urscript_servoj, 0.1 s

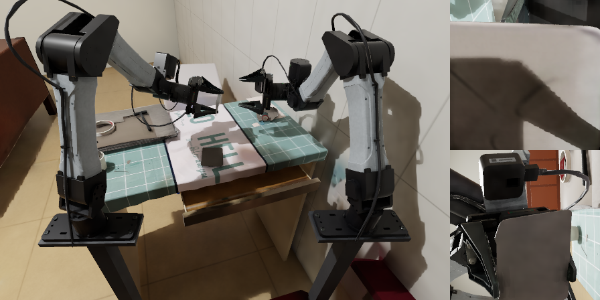R joints 11 123 62 58 -78 90, 405 -62 166, 2 100 -1, -4 -1 -100, 85. L joints -18 110 63 9 66 -56, 363 25 154, 1 -97 -25, 2 -25 97, 67. Camera -353 16 521, 79 -2 -62, -2 -100 1
servoj([0.1949, 2.1388, 1.0871, 1.0052, -1.3547, 1.5632]) # right
rq_move(33) # right
servoj([-0.3213, 1.9221, 1.1036, 0.1634, 1.1523, -0.9730]) # left
rq_move(82) # left

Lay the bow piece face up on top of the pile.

servoj([0.1970, 2.1266, 1.0746, 1.0391, -1.3665, 1.5830]) # right
rq_move(31) # right
servoj([-0.3713, 1.8505, 1.1659, -0.3024, 0.9431, -0.6955]) # left
rq_move(95) # left
